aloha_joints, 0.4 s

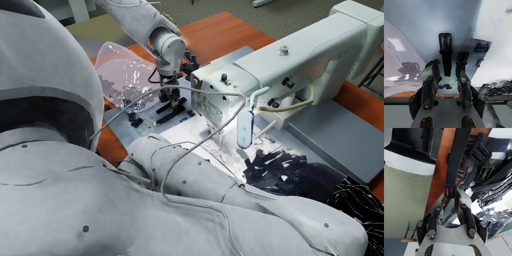R joints -12 -54 -30 -129 -47 -6 70, 169 -86 36, 4 9 -99, 92 39 7, 22. L joints -6 -57 40 -80 -41 30 -38, 423 243 22, 0 0 -100, 1 -100 0, 37. Camera 50 -396 720, 39 53 -75, 81 -59 0
[-0.110, -0.990, 0.707, -1.398, -0.719, 0.526, -0.664, 0.30, -0.215, -0.939, -0.516, -2.259, -0.829, -0.097, 1.222, 0.19]

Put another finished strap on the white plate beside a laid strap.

[-0.110, -0.990, 0.707, -1.398, -0.719, 0.526, -0.664, 0.30, -0.166, -0.894, -0.493, -2.323, -0.795, -0.110, 1.245, 0.00]
